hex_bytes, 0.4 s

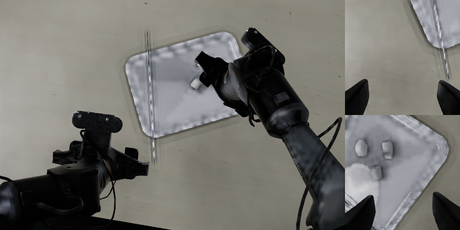R 102 768 237, -7 98 19, 76 17 -63, 60. L -118 783 120, 5 93 37, 99 0 -14, 69. Camera 888, 0 97 24, 100 0 0

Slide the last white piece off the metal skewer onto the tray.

80080080080080080062580B8068057FE8007F147F
